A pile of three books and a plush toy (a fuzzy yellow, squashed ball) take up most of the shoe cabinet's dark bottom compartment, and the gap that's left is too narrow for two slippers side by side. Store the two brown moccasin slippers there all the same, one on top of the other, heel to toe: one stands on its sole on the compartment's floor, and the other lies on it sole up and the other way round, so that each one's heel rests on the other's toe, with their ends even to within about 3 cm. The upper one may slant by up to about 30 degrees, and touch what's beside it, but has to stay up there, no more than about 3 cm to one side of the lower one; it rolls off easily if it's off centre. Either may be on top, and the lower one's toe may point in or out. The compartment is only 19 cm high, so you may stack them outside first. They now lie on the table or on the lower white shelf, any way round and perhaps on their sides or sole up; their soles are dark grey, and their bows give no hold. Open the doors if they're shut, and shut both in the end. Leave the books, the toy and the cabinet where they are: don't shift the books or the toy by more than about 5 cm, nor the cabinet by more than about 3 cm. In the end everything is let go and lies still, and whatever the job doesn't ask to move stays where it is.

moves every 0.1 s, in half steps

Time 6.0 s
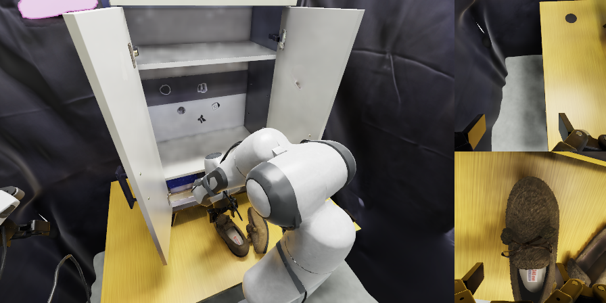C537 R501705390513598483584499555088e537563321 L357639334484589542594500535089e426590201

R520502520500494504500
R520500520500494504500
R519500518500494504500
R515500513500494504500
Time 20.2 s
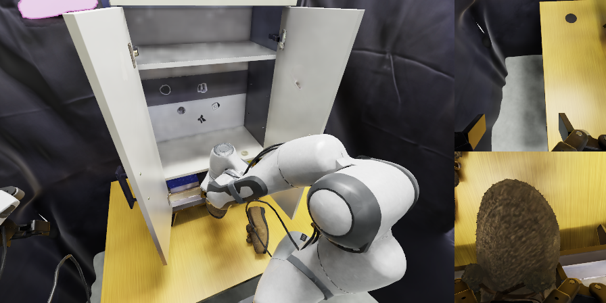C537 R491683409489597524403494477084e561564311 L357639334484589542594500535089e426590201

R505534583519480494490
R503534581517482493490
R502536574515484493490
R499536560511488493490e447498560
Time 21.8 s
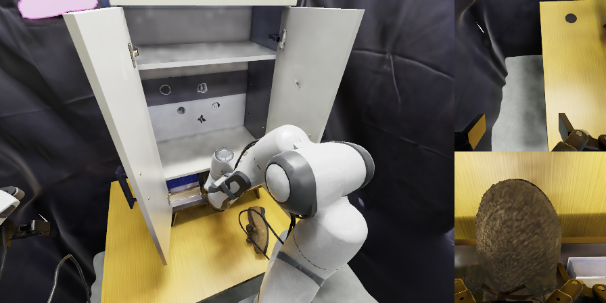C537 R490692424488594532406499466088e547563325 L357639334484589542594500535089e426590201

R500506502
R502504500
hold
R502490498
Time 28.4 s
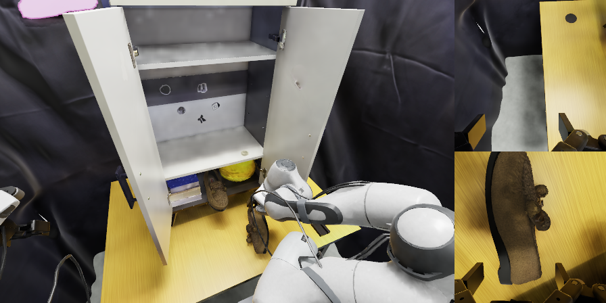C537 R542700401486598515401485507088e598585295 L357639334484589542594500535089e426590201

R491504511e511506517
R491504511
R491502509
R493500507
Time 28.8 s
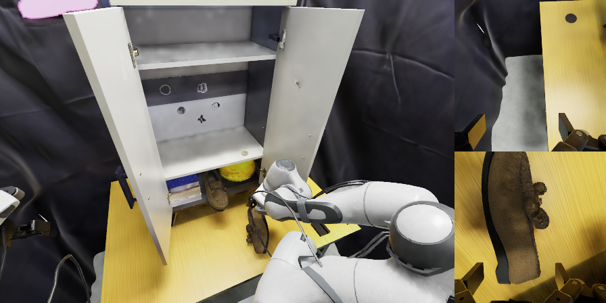C537 R542701402485598515402484507088e599585297 L357639334484589542594500535089e426590201

R496500504
hold
hold
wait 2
R500514496497496490500
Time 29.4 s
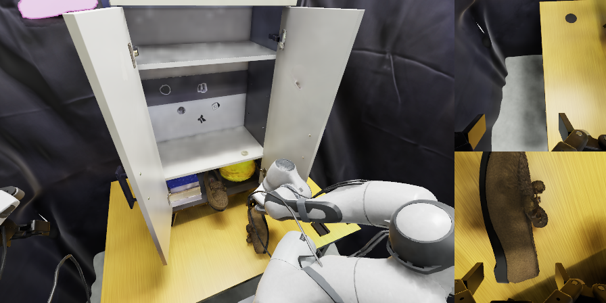C537 R541701403485598515402484507088e599585298 L357639334484589542594500535089e426590201

R500530494492492479500
R501544492490490475500
R505554492488490473500
R510562497492492477500
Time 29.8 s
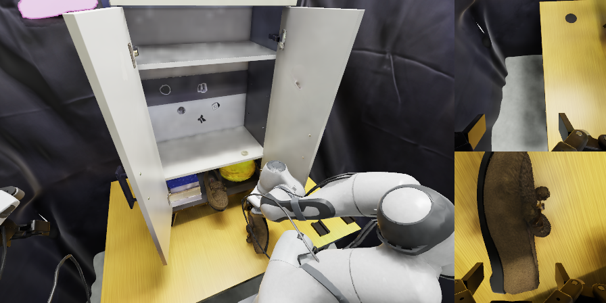C537 R540705401491599512400491503088e597582304 L357639334484589542594500535089e426590201

R514566503495496484500
R516550503497498490500e465474563
R516546503499500492500e471482556
R512540505
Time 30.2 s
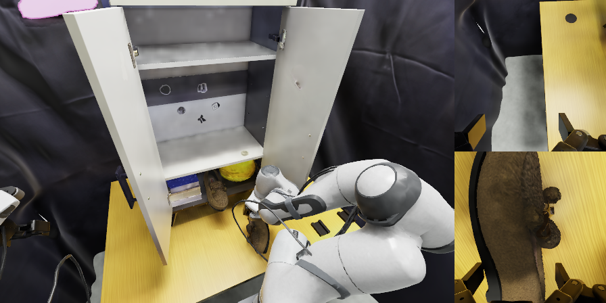C537 R541714402497599510400497501088e591577316 L357639334484589542594500535089e426590201

R508540503
R504530498
R500528494
R499528492
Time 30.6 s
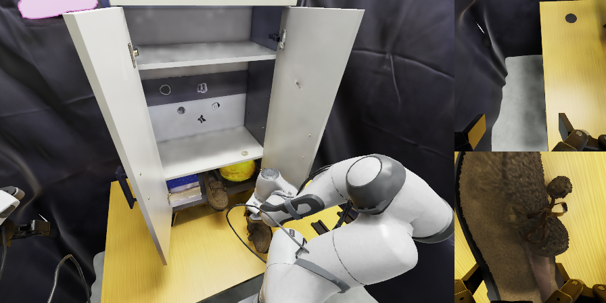C537 R542718403497599510400497501088e590577321 L357639334484589542594500535089e426590201

R499528492
R500526494e496502528
R500522496e500504526
R502522498
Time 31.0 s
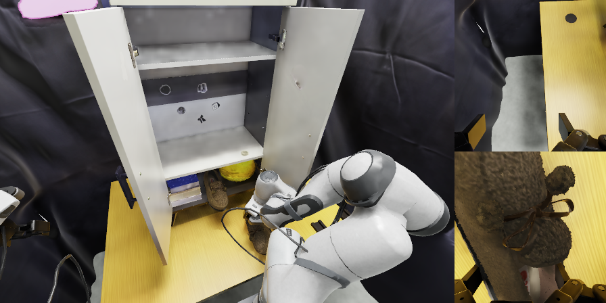C537 R541721402497599510400497501088e589577324 L357639334484589542594500535089e426590201

R502518496
R504516494
R505514490
R505514486
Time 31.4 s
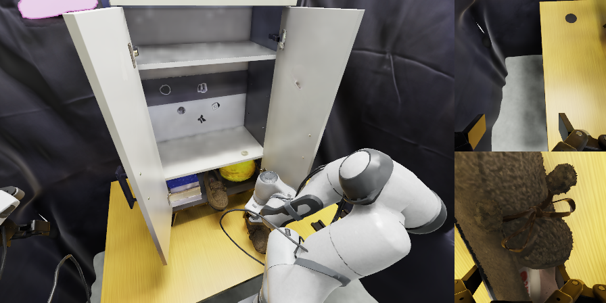C537 R541722403497599512400497501088e589577326 L357639334484589542594500535089e426590201

R505514484
R505514484
R505514484
R505514484
R503514482
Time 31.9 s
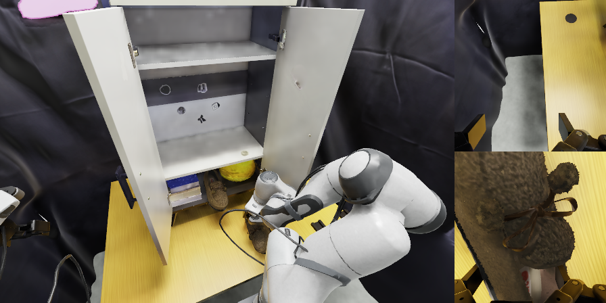C537 R541722404497599512400497501088e589577326 L357639334484589542594500535089e426590201

R503512482
R503512482
R503512482
R503512482
R503512482
R497506482494496498500
R489500483494492498500
R481496482494488498500
R475492482494484498500
R469496481494480500500
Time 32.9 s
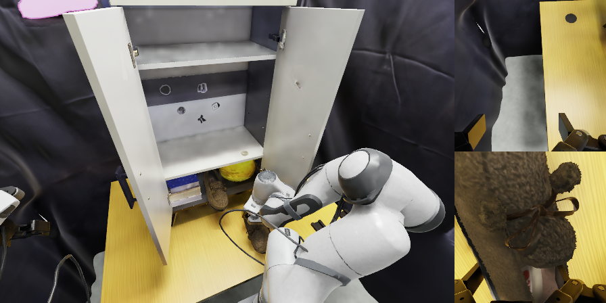C537 R539721404498599512400498498088e589577326 L357639334484589542594500535089e426590201

R469500483494480500500
R471502484494482501500
R477502484494486501500e522516504
R479502484494486501500e524518502
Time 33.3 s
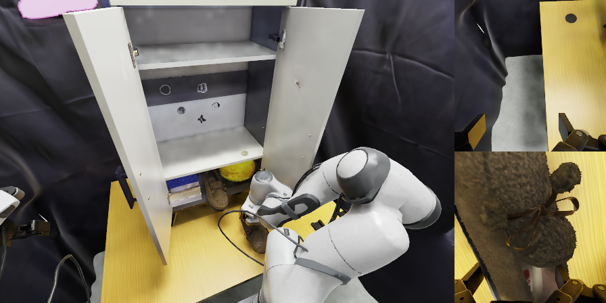C537 R536721403497599512400498492088e588577328 L357639334484589542594500535089e426590201

R479504486494486501500
R475504488494484501500
R477504488494484501500
R483504491494488501500
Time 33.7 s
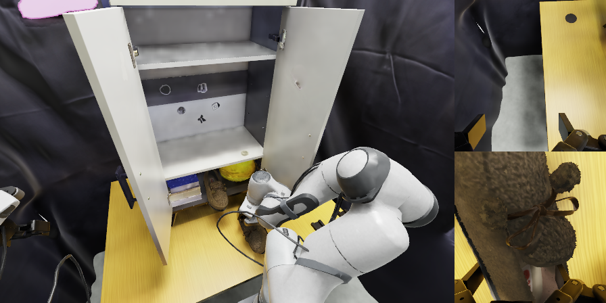C537 R533721403497599511401498488088e589578329 L357639334484589542594500535089e426590201

R489504491494490501500
R495504492494492501500
R497502492494494501500
R497502492496494502500
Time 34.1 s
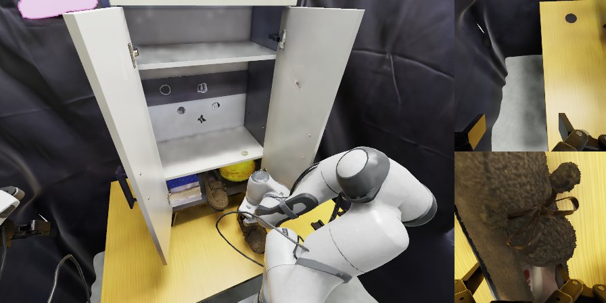C537 R533721403497599511401499486088e589578329 L357639334484589542594500535089e426590201

R497502492496494502500
R497502492496494502500
R497502492
R499502494
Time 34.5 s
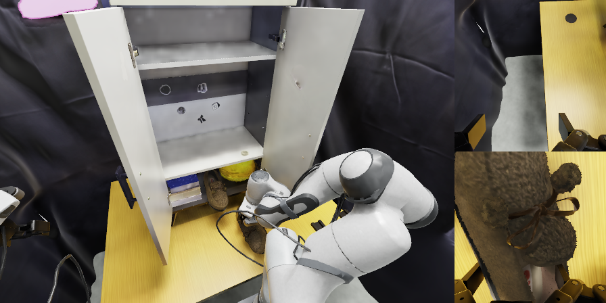C537 R532721402497599510401498483088e591579329 L357639334484589542594500535089e426590201

R500502494
R500502496
hold
hold
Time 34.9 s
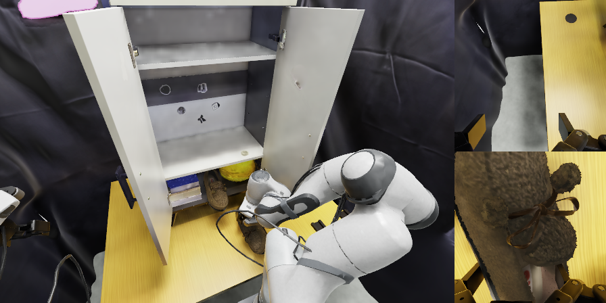C537 R532722402496600509401497483088e592580329 L357639334484589542594500535089e426590201

hold
R496494498
R488486497
R482480495
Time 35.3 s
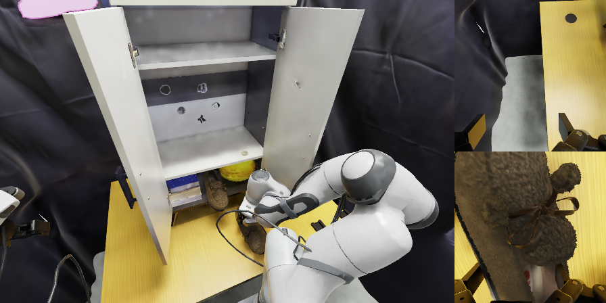C537 R532721402496600508401497484088e592580329 L357639334484589542594500535089e426590201

R476474496
R474474496
R476476498
R478480500e507502491
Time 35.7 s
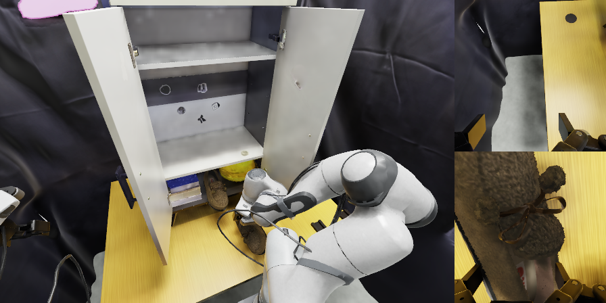C537 R528719400496600508402497482088e591579328 L357639334484589542594500535089e426590201

R486484503e511506493
R484484503
R482484503502506502500
R478484502504506500500
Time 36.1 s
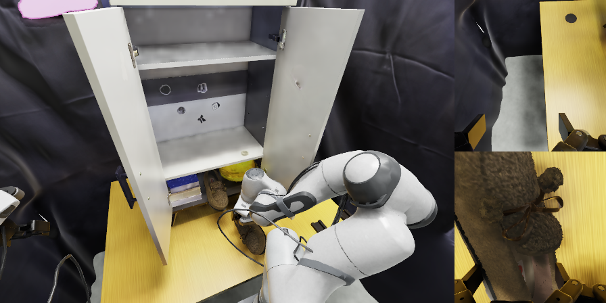C537 R526718400496600507402497481088e592580328 L357639334484589542594500535089e426590201

R478484502504506500500
R482486503504506500500
R488488503502506498500
R492490505502506498500
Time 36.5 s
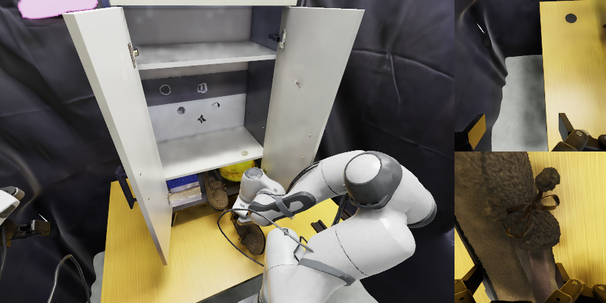C537 R524717400495600507402496481088e592580328 L357639334484589542594500535089e426590201

R494490505502506498500
R493490507504506498500
R495490508504506498500
R496492506504504498500
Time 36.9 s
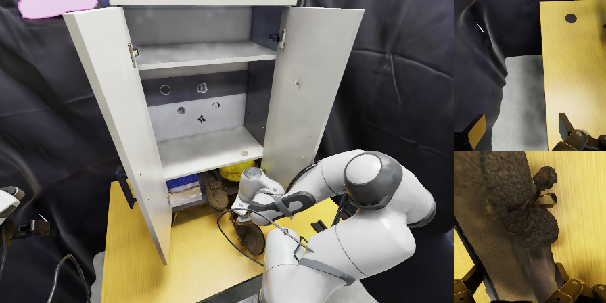C537 R524717400495600507402497483088e592580328 L357639334484589542594500535089e426590201

R500496506
R504498504
R506500502
R506500502
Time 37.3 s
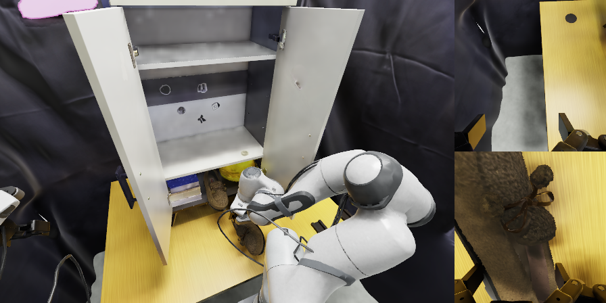C537 R523716400496600508401497484088e592580328 L357639334484589542594500535089e426590201

R506500502
R504500502
hold
hold
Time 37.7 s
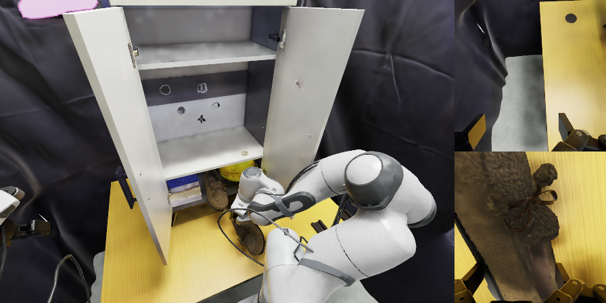C537 R524716400496600509401497484088e592580328 L357639334484589542594500535089e426590201

hold
hold
R500490500
R500478498
R502462496498496500500
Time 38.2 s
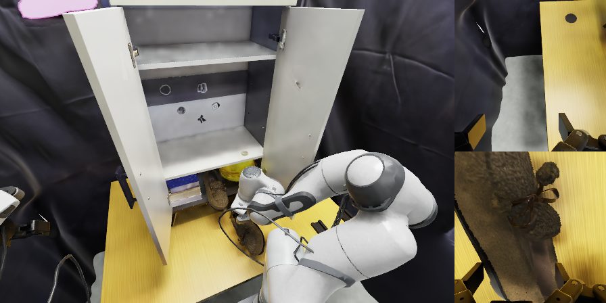C537 R524715401497599510401499483088e592579327 L357639334484589542594500535089e426590201

R503450492498492502500
R503438486496484506500
R505430484495478508500e571550424
R499448482493480509500
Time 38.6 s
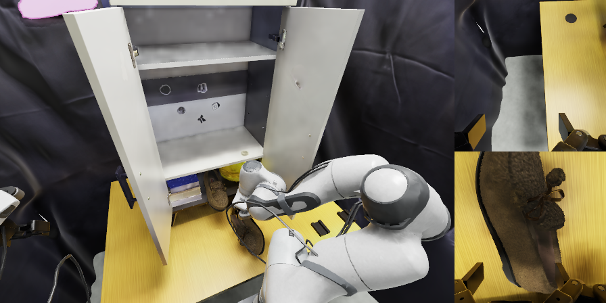C537 R527706402500599511402502479088e596581319 L357639334484589542594500535089e426590201

R493468483493486511500
R486488481493490509500
R484496481493490507500
R485500483494492505500
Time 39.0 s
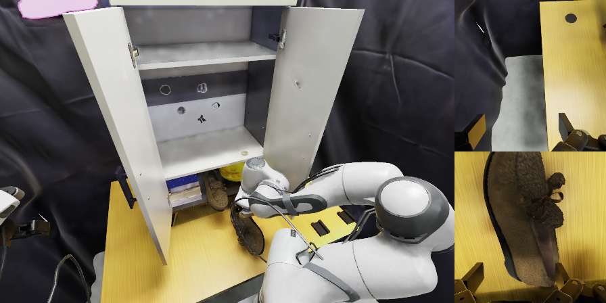C537 R527703401497599511403500477088e600585315 L357639334484589542594500535089e426590201

R489500485494492505500
R491500489496494504500
R495500494
R496500496
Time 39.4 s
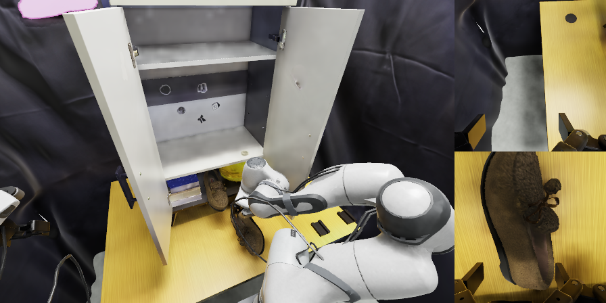C537 R525703400495600509404498474088e601585315 L357639334484589542594500535089e426590201

hold
hold
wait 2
R508506497497500510500
R513510493495500518500
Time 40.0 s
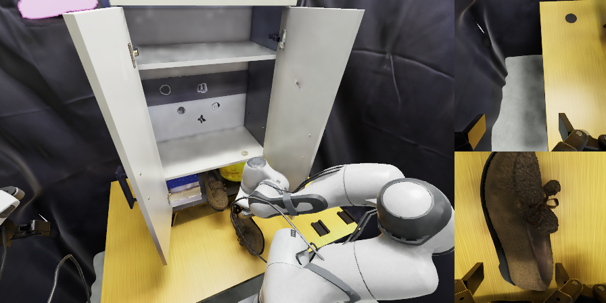C537 R526703399494600508404497473088e602586314 L357639334484589542594500535089e426590201

R515514491492500523500
R509512493494500522500
R502510494496500522500e554564474
R500510494496500522500e556570473
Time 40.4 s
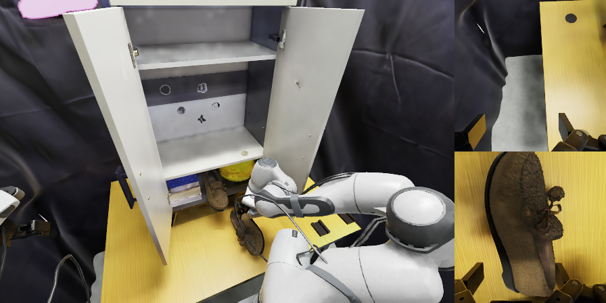C537 R528705398486599504404487474088e606591310 L357639334484589542594500535089e426590201

R503510492496500524500
R506512495496500524500
R508508499499500518500
R504506502501500512500e538560481
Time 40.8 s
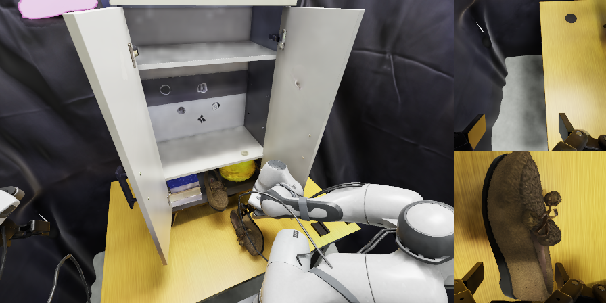C537 R529706396477597501406478474088e611598307 L357639334484589542594500535089e426590201

R502504504e529546490
R500504506
R501504508
R505506508
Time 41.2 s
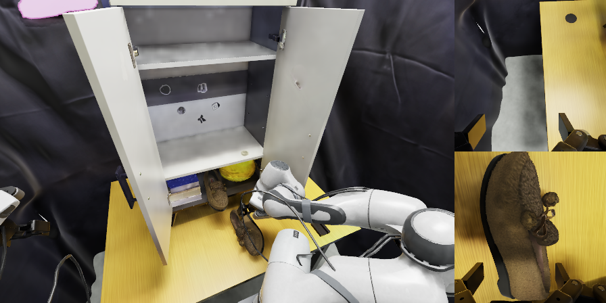C537 R528706396473596501407475473088e614603305 L357639334484589542594500535089e426590201

R505506506
R503504506
R504502504
R502500504
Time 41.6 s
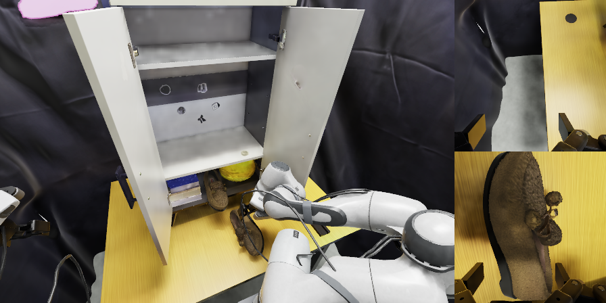C537 R529706396473596502407475473088e615604305 L357639334484589542594500535089e426590201

hold
hold
hold
hold
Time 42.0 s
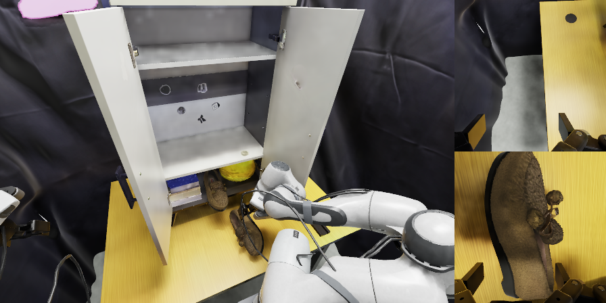C537 R529706397474596502407475474088e615604305 L357639334484589542594500535089e426590201

hold
R496510506
R493520511
R491532511
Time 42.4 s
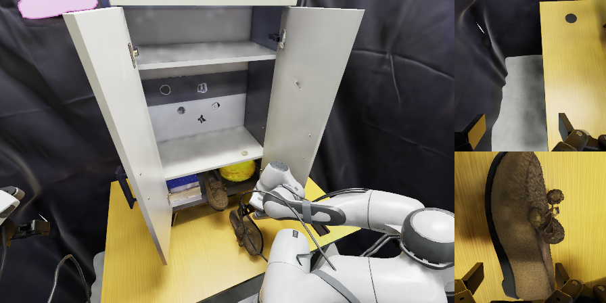C537 R529708397474597502407475474088e615605307 L357639334484589542594500535089e426590201

R487538511e510518543
R485542511e510520543
R483542509
R481538508
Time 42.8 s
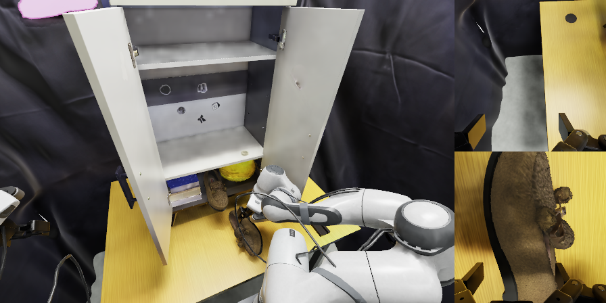C537 R528715397476597501406477474088e617607313 L357639334484589542594500535089e426590201

R483532509
R487526509
R489516509e507516513
R491512509e507516511
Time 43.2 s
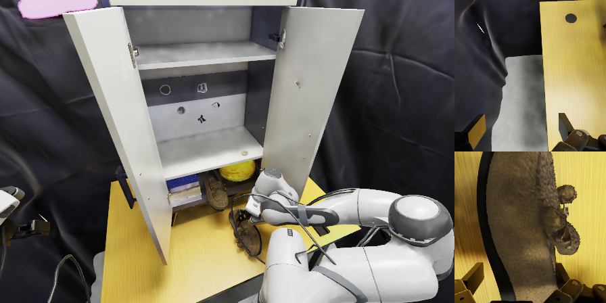C537 R526719397476597500406477474088e617609317 L357639334484589542594500535089e426590201

R491512509
R491514507
R491516507
R491512507
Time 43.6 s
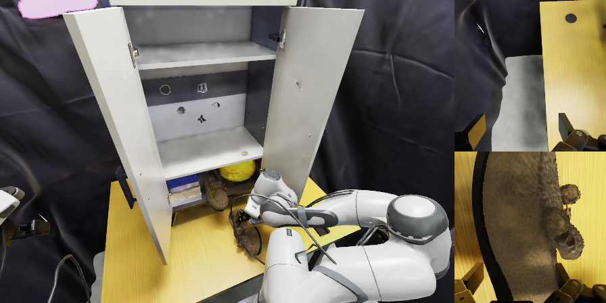C537 R526722397476597500406477474088e618611319 L357639334484589542594500535089e426590201

R491506509
R493500509
R493498509504502504460
R495496510504502504460
